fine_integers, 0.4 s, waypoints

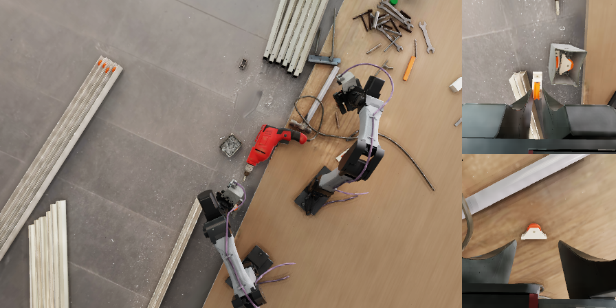R 162 -599 58, 43 -17 -89, -25 -97 7, 70. L 283 78 159, 11 -37 -92, -99 -11 -8, 13. Camera 340 -57 1449, 3 -3 -100, -75 -66 0
16214,-59912,5769,29137,-3521,7001,6976,28271,7807,15871,21461,-19473,5017,1329

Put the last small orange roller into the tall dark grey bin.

16235,-59914,5794,29140,-3518,7007,7056,22395,5787,16559,21039,-19077,5153,0
